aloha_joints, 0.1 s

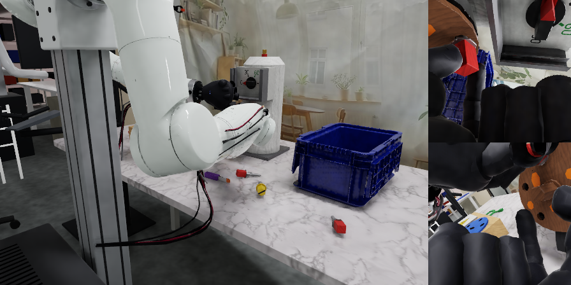R joints -96 -69 76 -97 141 34 -42, 446 -67 154, 97 21 10, 16 -93 32, 28, tips -17 -138 197, -5 -168 191, -30 -138 94, -13 -136 83, 2 -128 80. L joints 36 -52 0 -94 116 16 5, 502 -37 196, 82 -8 -57, 20 -90 40, 16, tips -27 155 182, -18 166 177, -29 139 86, -18 136 76, 1 130 70. Camera -291 -662 371, 70 65 -29, 68 -73 0
[0.635, -0.912, -0.002, -1.633, 2.021, 0.276, 0.092, 0.16, -0.027, 0.155, 0.182, -0.018, 0.166, 0.177, -0.029, 0.139, 0.086, -0.018, 0.136, 0.076, 0.001, 0.130, 0.070, -1.668, -1.204, 1.321, -1.693, 2.464, 0.598, -0.734, 0.31, -0.017, -0.138, 0.197, -0.005, -0.168, 0.191, -0.030, -0.138, 0.094, -0.013, -0.136, 0.083, 0.002, -0.128, 0.080]

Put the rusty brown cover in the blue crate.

[0.635, -0.912, -0.002, -1.633, 2.021, 0.276, 0.092, 0.00, -0.028, 0.154, 0.183, -0.018, 0.166, 0.177, -0.029, 0.139, 0.086, -0.018, 0.136, 0.076, 0.001, 0.130, 0.070, -1.610, -1.251, 1.286, -1.650, 2.441, 0.576, -0.740, 0.34, -0.017, -0.138, 0.197, -0.005, -0.168, 0.191, -0.030, -0.138, 0.094, -0.013, -0.136, 0.083, 0.002, -0.128, 0.080]
